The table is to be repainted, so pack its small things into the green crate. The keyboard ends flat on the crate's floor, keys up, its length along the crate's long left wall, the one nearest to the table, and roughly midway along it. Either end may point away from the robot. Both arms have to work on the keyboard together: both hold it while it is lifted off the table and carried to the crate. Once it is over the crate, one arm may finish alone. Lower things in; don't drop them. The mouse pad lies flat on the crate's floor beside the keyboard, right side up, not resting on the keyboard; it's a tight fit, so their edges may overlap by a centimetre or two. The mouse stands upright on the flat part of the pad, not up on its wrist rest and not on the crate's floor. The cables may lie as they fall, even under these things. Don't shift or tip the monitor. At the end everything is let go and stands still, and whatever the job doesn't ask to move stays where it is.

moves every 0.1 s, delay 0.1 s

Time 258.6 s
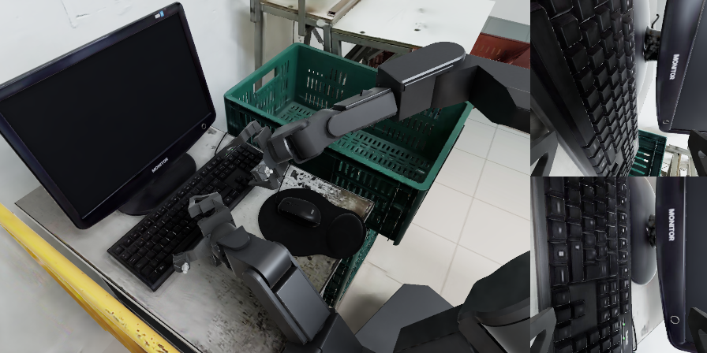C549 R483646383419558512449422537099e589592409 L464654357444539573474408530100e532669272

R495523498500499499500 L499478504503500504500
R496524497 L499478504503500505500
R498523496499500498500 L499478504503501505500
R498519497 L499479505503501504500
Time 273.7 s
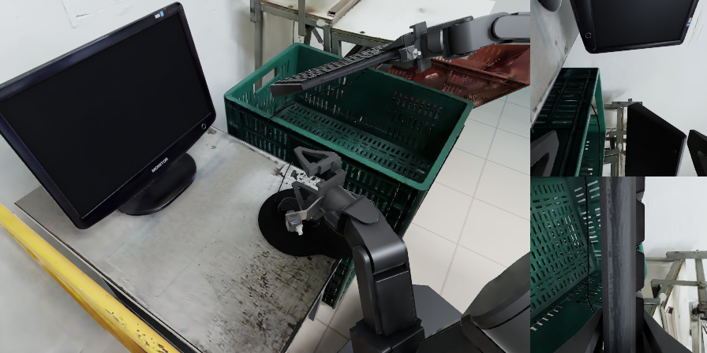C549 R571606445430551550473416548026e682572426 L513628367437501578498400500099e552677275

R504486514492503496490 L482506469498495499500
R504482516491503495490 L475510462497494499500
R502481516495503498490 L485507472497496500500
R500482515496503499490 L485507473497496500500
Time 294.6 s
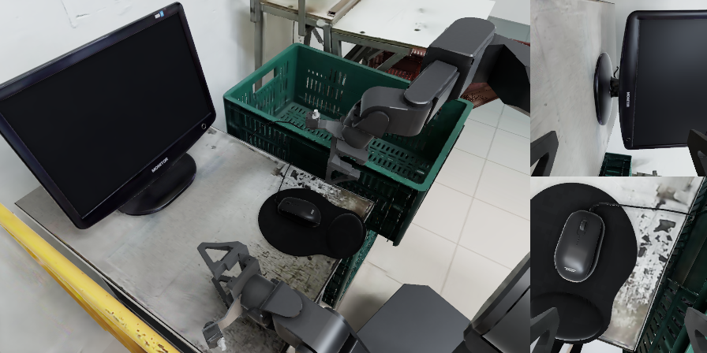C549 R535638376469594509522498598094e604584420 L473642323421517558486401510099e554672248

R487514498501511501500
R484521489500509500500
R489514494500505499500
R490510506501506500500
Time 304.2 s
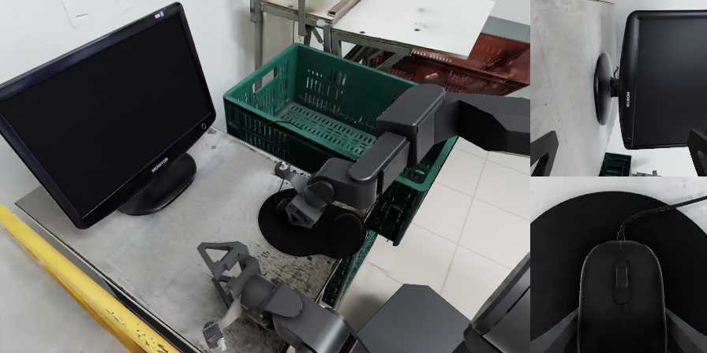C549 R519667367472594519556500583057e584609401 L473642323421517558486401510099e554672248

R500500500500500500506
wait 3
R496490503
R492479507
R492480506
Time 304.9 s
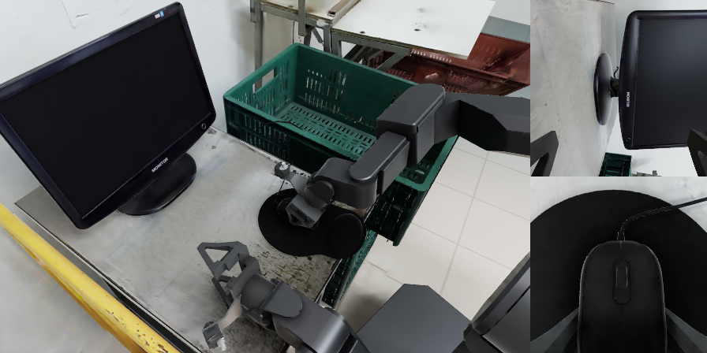C549 R519665367473595518556500583057e584608401 L473642323421517558486401510099e554672248

R493486506
R498497501
hold
hold
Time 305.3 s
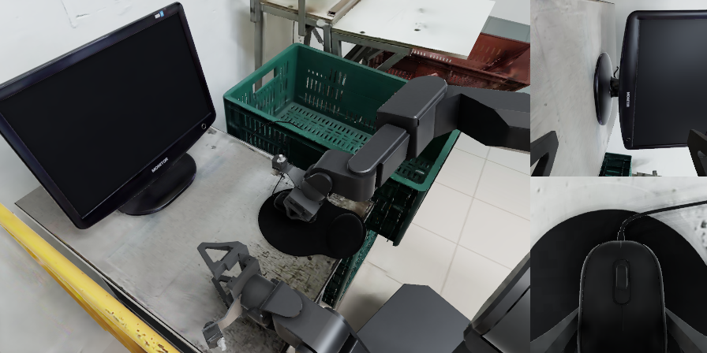C549 R518662368472594520556499583057e583605401 L473642323421517558486401510099e554672248

hold
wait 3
R491496511500495500500
R483492521500490500500
R478490536501489501500
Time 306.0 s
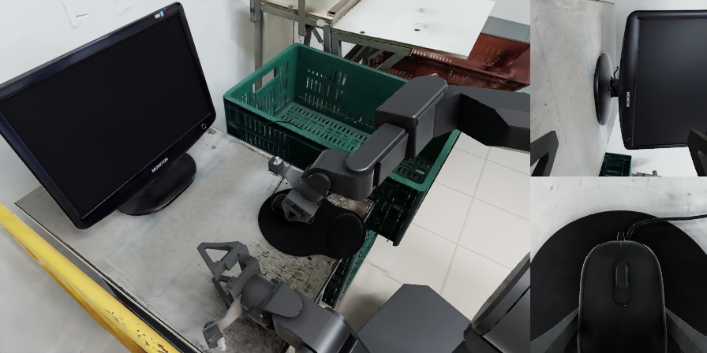C549 R515662367471594516549501587057e584604402 L473642323421517558486401510099e554672248

R478493545502490501500
R484499541502493500500
R484501538502492500500
R482500537501489500500
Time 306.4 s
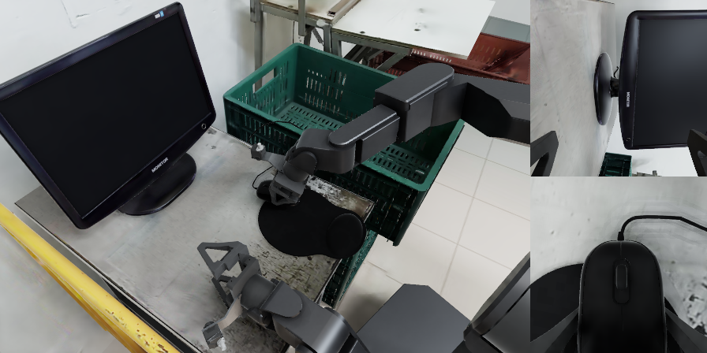C549 R506660378467594509528501596057e587599406 L473642323421517558486401510099e554672248

R484500539502493500500
R484501542502495500500
R483504539502492500500
R485508535502495500500
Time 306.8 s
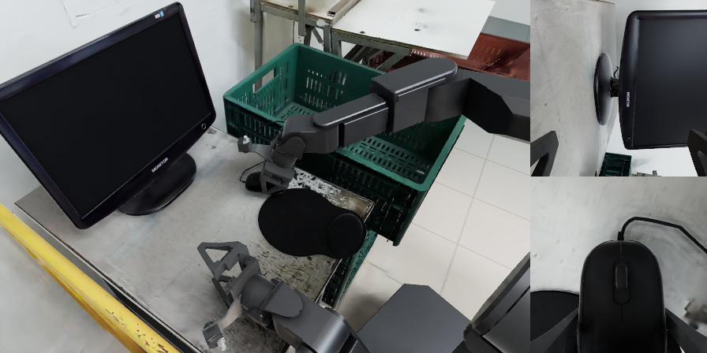C549 R499662388467594502512502599057e587598407 L473642323421517558486401510099e554672248

R488511531502499500500
R491515516e494510492
R494519508e494514491
R499517503500501499533
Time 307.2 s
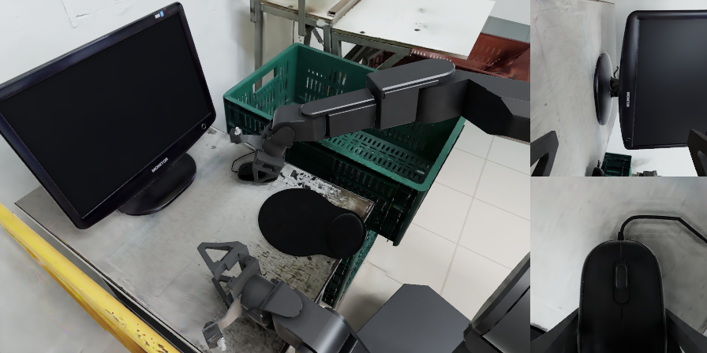C549 R495664397466594504510499599057e586598406 L473642323421517558486401510099e554672248

R501512501500501498533
R501503502500500499523
R501502501500500500505
R501502502
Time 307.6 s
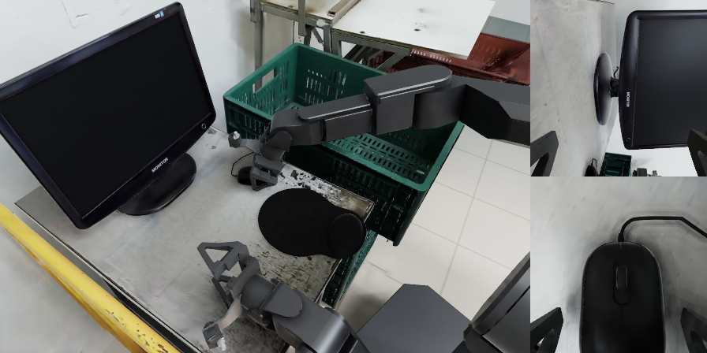C549 R494667397466594504511500599089e585600404 L473642323421517558486401510099e554672248

R502502502
R502502501
R501502500
R501502500
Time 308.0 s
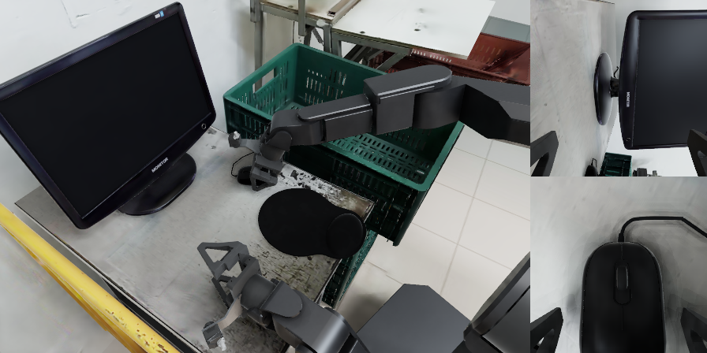C549 R494667397466594504511500599089e585600405 L473642323421517558486401510099e554672248

R507481500
R513461498
R517454493501495500500
R516453489503491501500
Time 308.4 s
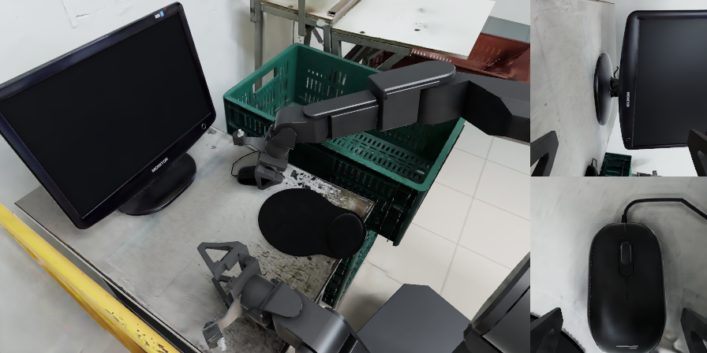C549 R499659396469595503510500599089e589597408 L473642323421517558486401510099e554672248

R522474478503486499500
R527491471503483497500
R518497481502489497500
R518497483503488497505
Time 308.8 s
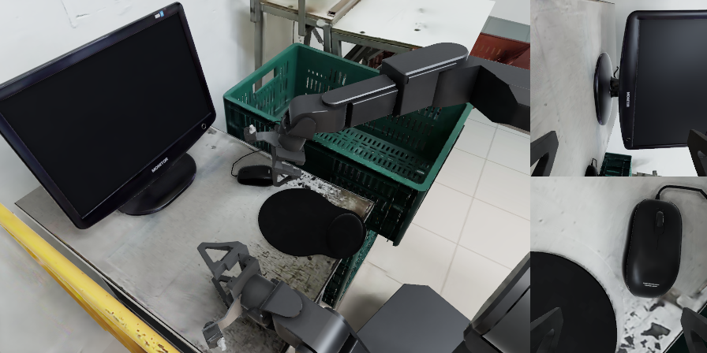C549 R507654387472596500493498600089e593592413 L473642323421517558486401510099e554672248

R522495481504486497505
R518495486503489498500
R519496483503488497500
R523497481504486496500
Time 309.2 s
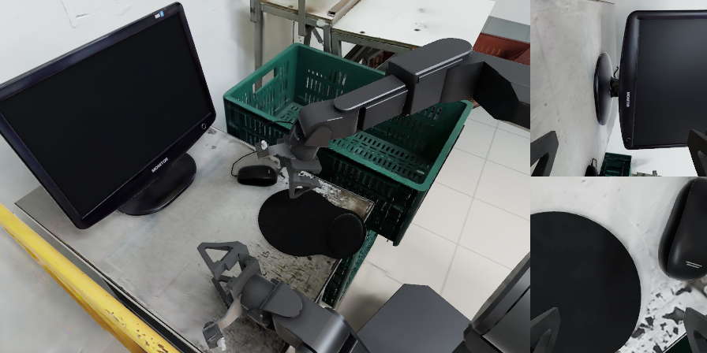C549 R514654380476597498478496597093e595590414 L473642323421517558486401510099e554672248

R518496485504489498500
R518496484503489498500
R523497481504486496500
R519497485504489497500e499481499
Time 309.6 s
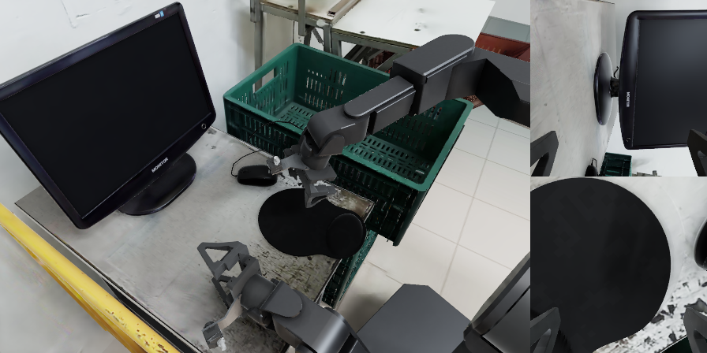C549 R521654373480598498464495593093e595589415 L473642323421517558486401510099e554672248

R519497484503488498505e498479498
R523496481505485496505
R518497483503488497500
R520499481503488497500
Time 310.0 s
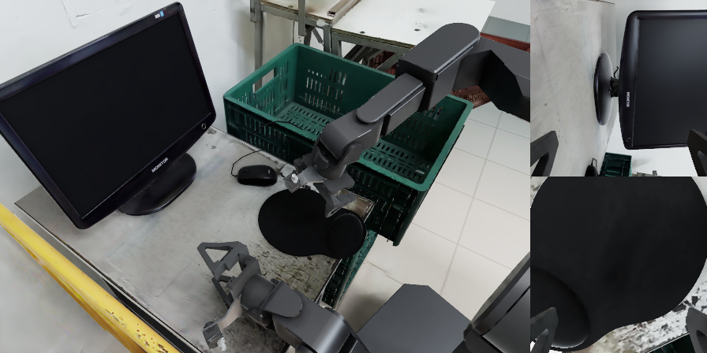C549 R529654367485599499448493585096e595584414 L473642323421517558486401510099e554672248

R522499480503487496500
R519498481503488497500e493480493
R515498484503489498500e491478491
R514498489505489497500
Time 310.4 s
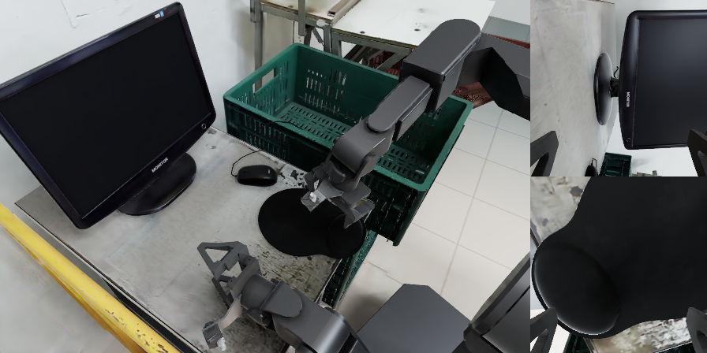C549 R537654360490599500435493576097e594581413 L473642323421517558486401510099e554672248

R514500487503489497500
R512502488502491498500
R509502492502493498500
R507503495502493498500e494486492
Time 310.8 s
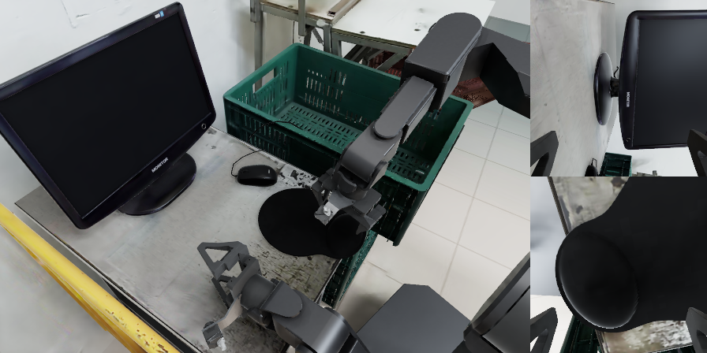C549 R541655355493600501427495568097e592577411 L473642323421517558486401510099e554672248

R506503496502493499500e493485491
R506501499504494499500
R506502497503494498500
R506503495502493498500
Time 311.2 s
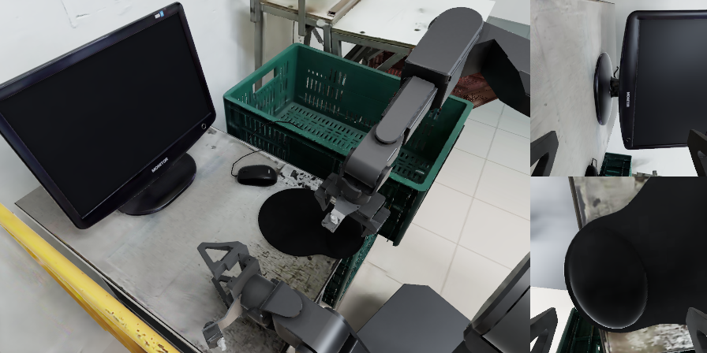C549 R543657354495600502422495562097e590575409 L473642323421517558486401510099e554672248

R504501497502495499500
hold
hold
hold
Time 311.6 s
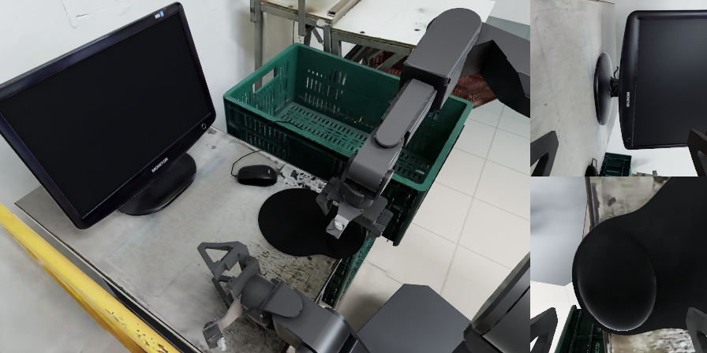C549 R544658353496600503420496559097e589575408 L473642323421517558486401510099e554672248

hold
hold
hold
hold
hold
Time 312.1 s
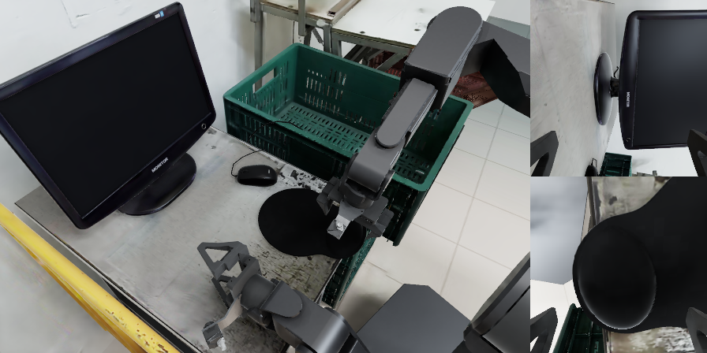C549 R544657353496600503419495558097e589575408 L473642323421517558486401510099e554672248

hold
R504509498
R509519497
R510523495
R508524495498500498500
R504521496
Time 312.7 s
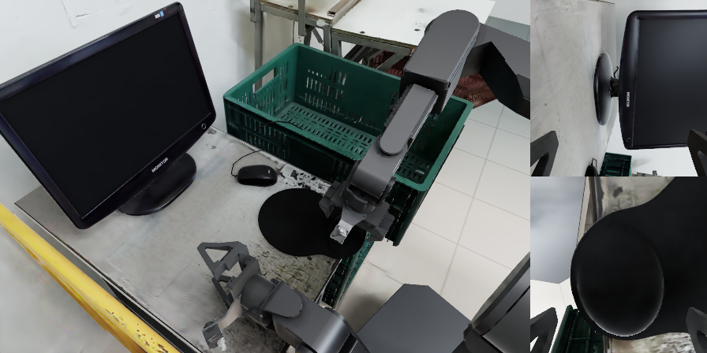C549 R546663353495600505418493557097e588577408 L473642323421517558486401510099e554672248

R501517498
R500514498e501519503
R499512499e502520504
R501509497497502499495
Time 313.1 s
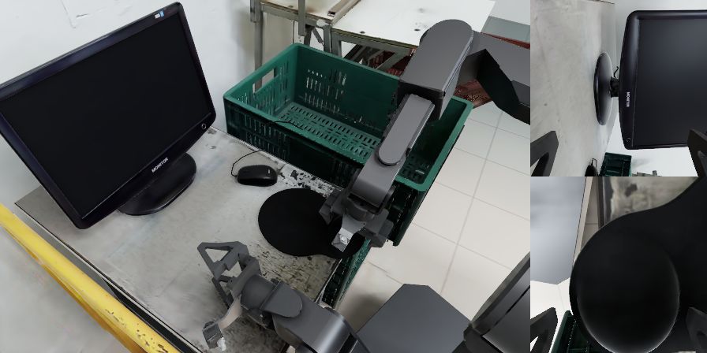C549 R547668352496600506418494556097e587581407 L473642323421517558486401510099e554672248

R498503500498502500495
R497501501499502500492
R498501501499502500492
R498501501499502500492
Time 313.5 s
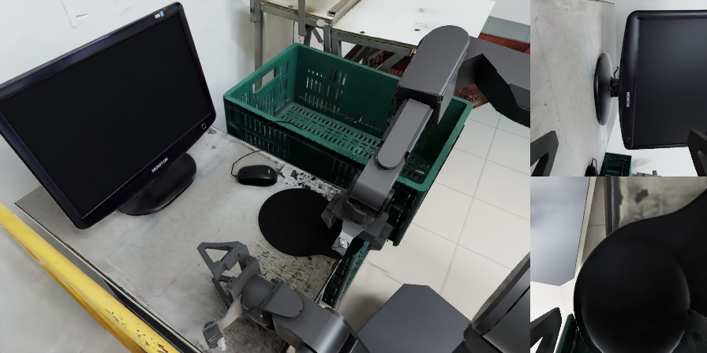C549 R547669352496600505418494556088e587583408 L473642323421517558486401510099e554672248

R499502501499502500492
R499502500499502500492
R500502500499501500492
R501502500499500499492
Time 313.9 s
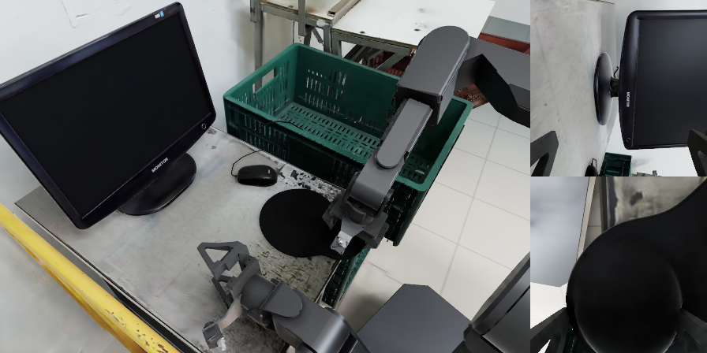C549 R547668352496600505418494557079e588583408 L473642323421517558486401510099e554672248

R501502500499500499495
R500502501500501500495
R501502501500501500506
hold
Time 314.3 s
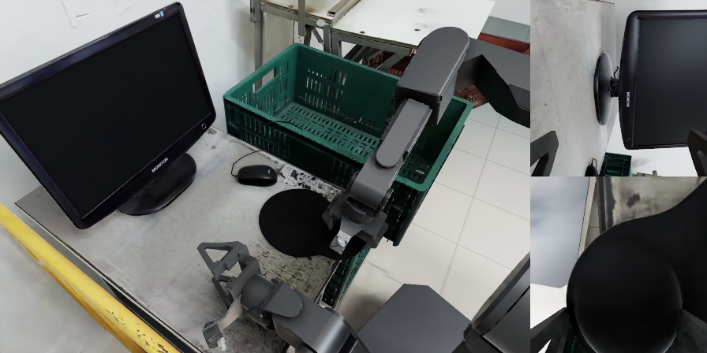C549 R546668352496600504418494557078e588584408 L473642323421517558486401510099e554672248

R503501495500494500500
R503500490500489500500
R504501487500487499500
R504500486501486499500
R503501484501485500500e492503492
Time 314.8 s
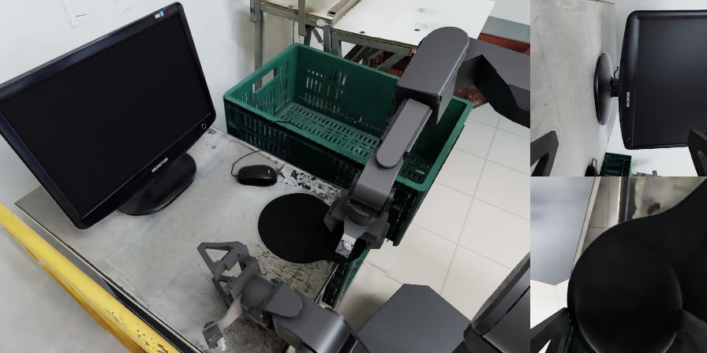C549 R547668350495600503412495548078e587584408 L473642323421517558486401510099e554672248

R504501484501485500500e493505493
R504501483499487500500
R504501482499487500500
R503501485500491499500
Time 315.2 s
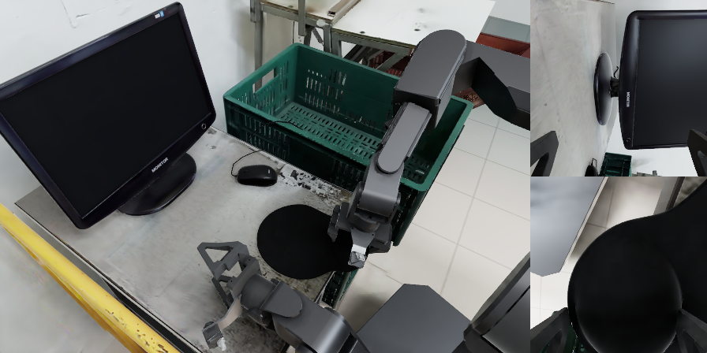C549 R548668345494600502404494529078e585584406 L473642323421517558486401510099e554672248

R503501488500492499500
R502502489501491500500e495506495
R503501489501490500500e495507495
R503502488499494499500
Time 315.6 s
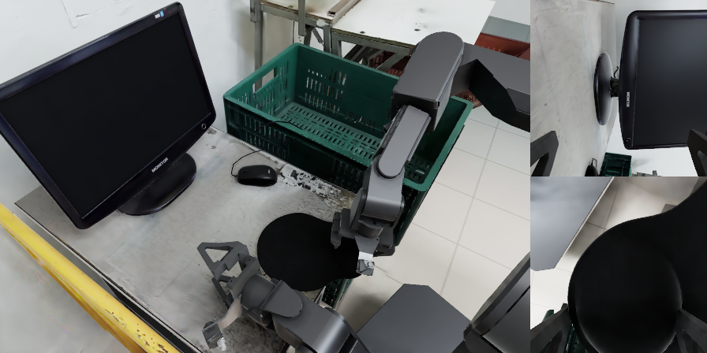C549 R549668343495600503402494519078e584585404 L473642323421517558486401510099e554672248

R502502491499497500523
R501502493499498500523
R501501494500498500515
R499498497
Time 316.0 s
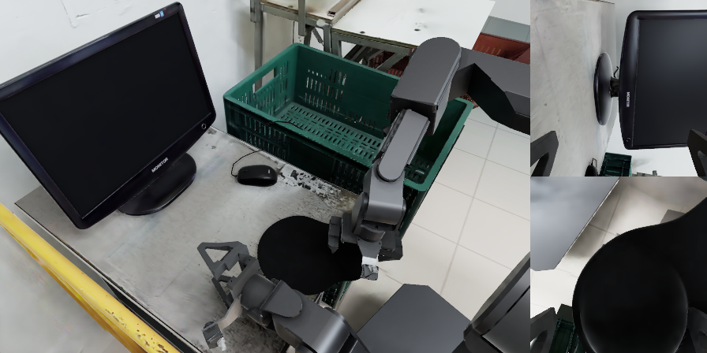C549 R549669341495600501402495518099e583587404 L473642323421517558486401510099e554672248

R499498497
R499498499
hold
R500498500
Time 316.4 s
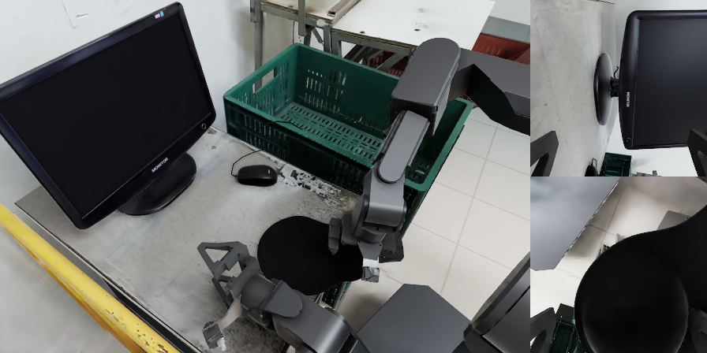C549 R549669340495600501402495517099e583587403 L473642323421517558486401510099e554672248

R500498500
R499495500
R499493501
R499493501
R500495500
R500497500
R500497500
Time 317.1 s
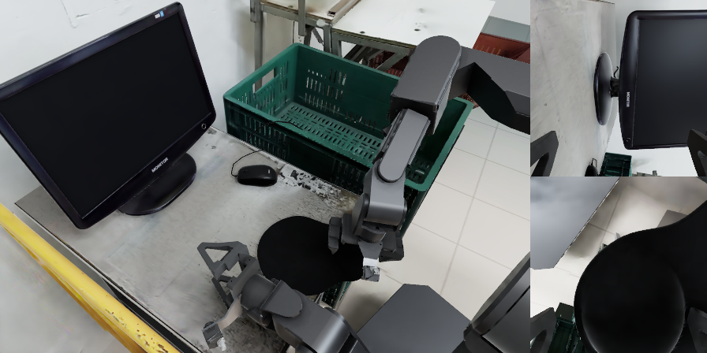C549 R549668340495600502401495516099e583586403 L473642323421517558486401510099e554672248

R500497500
R500498500
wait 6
R501502501501503504500
R502505502502505509500
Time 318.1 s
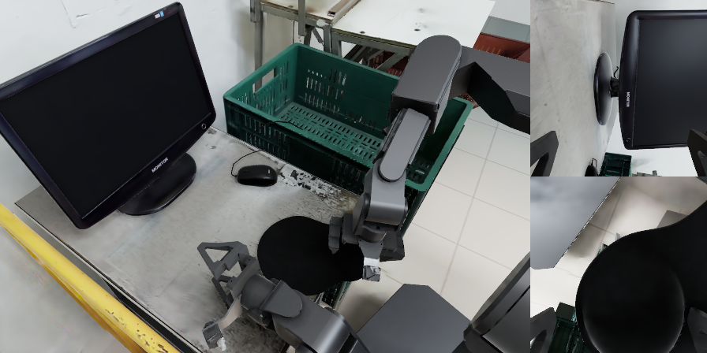C549 R549667340493600503402492518099e583586404 L473642323421517558486401510099e554672248

R505509500502502514500
R507512499502500515500
R511516496502499514500
R509516496502498515500
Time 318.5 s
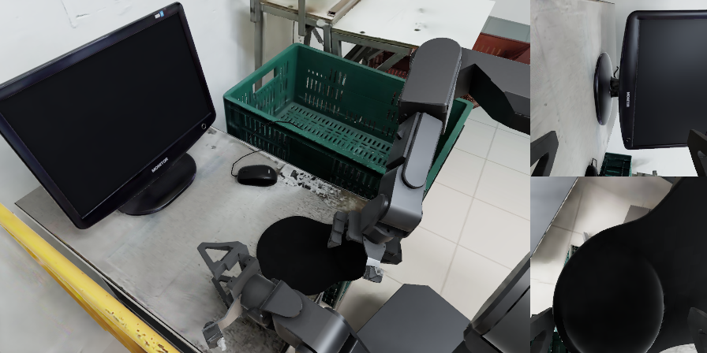C549 R546668342470595508407469520099e585589405 L473642323421517558486401510099e554672248

R507515498502499515495e509535506
R506516499503500514495e511540506
R505516497501500513489
R503513498501499513493
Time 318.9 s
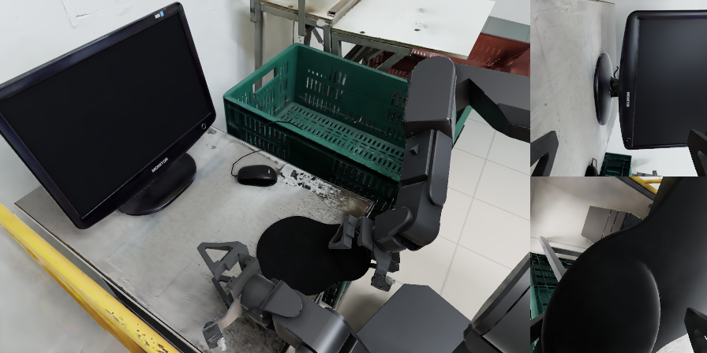C549 R544671341443581512420442515091e588601407 L473642323421517558486401510099e554672248

R500510501502500511484
R501511501502501507488e513531503
R501510500500501503485e514529504
R502508500497502499492
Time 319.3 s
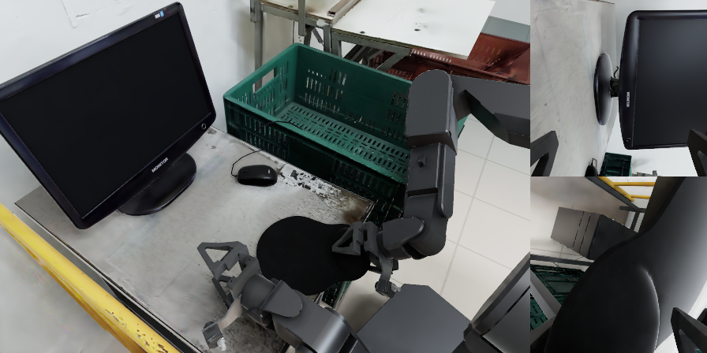C549 R544673341433573514429431513071e589608407 L473642323421517558486401510099e554672248

R500501503500501499486
R500497503501501500490
R501488502501501500488e506501505
R502480501500500500490e505496506
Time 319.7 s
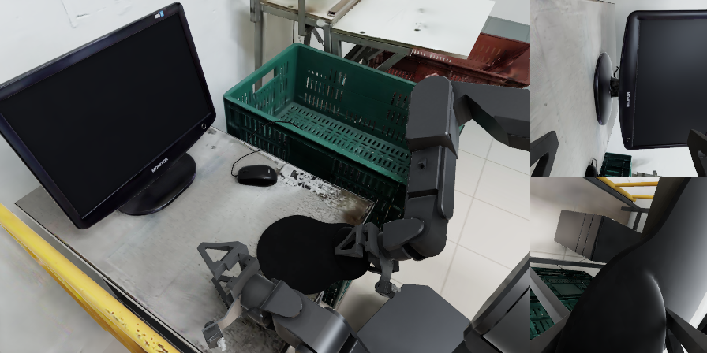C549 R544672341433573515428432513059e591610408 L473642323421517558486401510099e554672248

R500470499498500501485
R499466501500500501488
R494461502500500502482
R491461500500499502486
